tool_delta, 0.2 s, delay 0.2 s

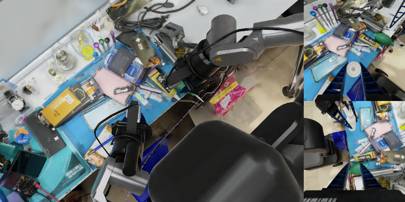R 88 1036 253, -34 92 -21, -52 0 86, 32. L -55 1075 160, 7 71 70, 100 -1 -9, 35. Camera 1157, 0 98 19, 100 0 0

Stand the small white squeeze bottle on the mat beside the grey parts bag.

R500500500500500500501 L486512533500500500465
